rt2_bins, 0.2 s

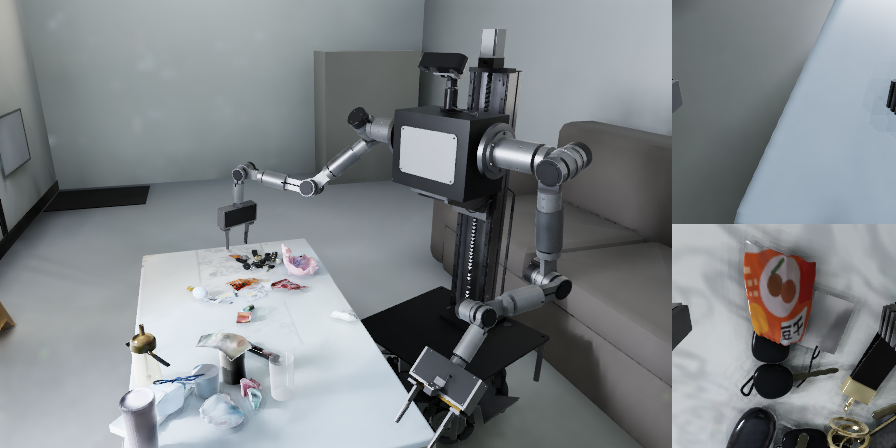R 417 -787 68, 1 -16 -99, -99 -11 0, 81. L 585 382 33, 73 -1 -69, 2 -100 4, 92. Base. Camera 1289 992 862, -58 -74 -34, -79 62 0

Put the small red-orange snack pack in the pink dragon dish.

0 133 116 121 129 127 125 27 128 128 128 128 128 128 0 128 128 128
